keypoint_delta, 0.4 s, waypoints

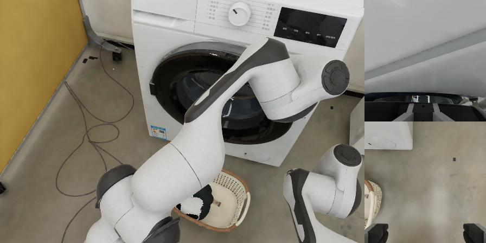R 415 1083 367, 0 100 0, 97 0 -25, 78. L 256 759 599, -16 75 65, 86 43 -28, 0. Camera 1393, 0 87 50, 100 0 0

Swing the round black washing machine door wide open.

L470502459515506492522513490
